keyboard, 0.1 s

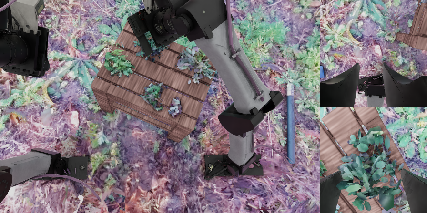R 22 579 357, -36 83 42, 81 5 59, 87. L -253 512 246, 7 85 53, 98 5 -21, 36. Camera 850, 6 96 27, 100 -6 0

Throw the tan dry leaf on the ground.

R> f1 L> x1
